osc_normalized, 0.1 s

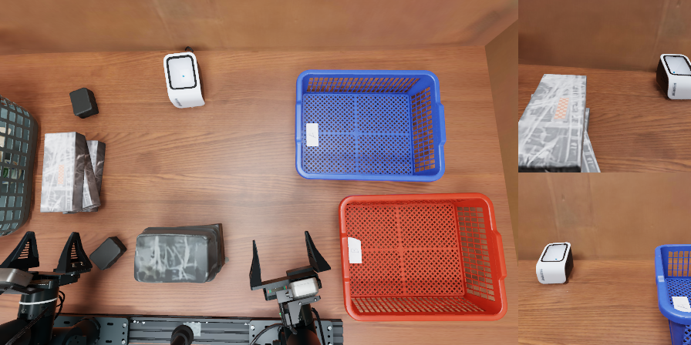R 242 -218 194, 98 20 0, 20 -97 -11, 97. L 241 247 174, 100 0 -8, 0 -100 8, 97. Camera 305 -196 699, 13 4 -99, 1 -100 -4

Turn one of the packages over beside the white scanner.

[0.000, 0.000, 0.000, 0.000, 0.000, 0.000, -0.99, 0.011, 0.013, 0.030, 0.016, 0.070, 0.009, -1.00]
